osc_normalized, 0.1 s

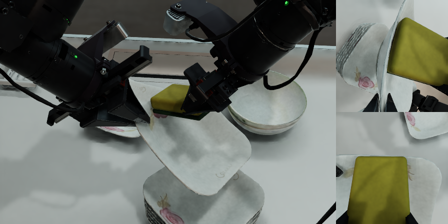R 327 -42 253, 9 50 -86, 82 -53 -21, 47. L 300 36 238, 14 -64 -75, 1 -76 65, 7. Camera -25 -28 609, 67 5 -74, 8 -100 0

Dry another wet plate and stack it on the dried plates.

[-0.048, -0.042, -0.067, 0.000, 0.000, 0.000, 0.95, 0.000, 0.002, 0.000, 0.000, -0.002, 0.005, 1.00]
